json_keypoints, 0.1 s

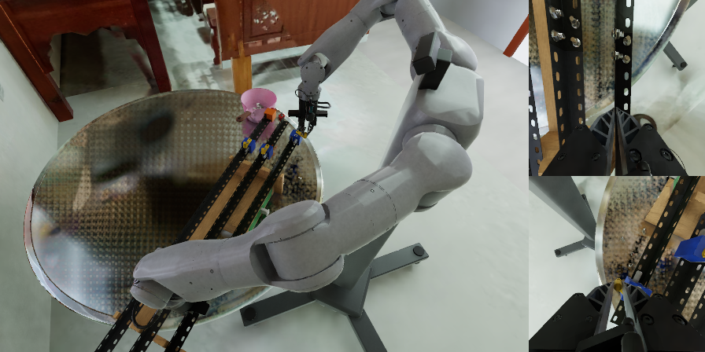R 333 -188 143, -7 18 -98, 91 41 1, 11. L 389 528 103, -1 -6 -100, -100 -2 1, 2. Camera 120 640 940, 26 -56 -78, -91 -42 0
{"right": {"points": [341.9, -209.1, 260.3, 319.1, -193.9, 142.4, 347.2, -181.4, 142.6]}, "left": {"points": [390.2, 534.3, 223.3, 378.2, 527.3, 103.6, 400.2, 527.7, 103.4]}}

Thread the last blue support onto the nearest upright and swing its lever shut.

{"right": {"points": [341.2, -183.2, 259.4, 323.5, -165.7, 141.6, 341.7, -157.3, 141.8]}, "left": {"points": [390.2, 534.2, 223.3, 379.2, 527.3, 103.6, 399.2, 527.7, 103.4]}}
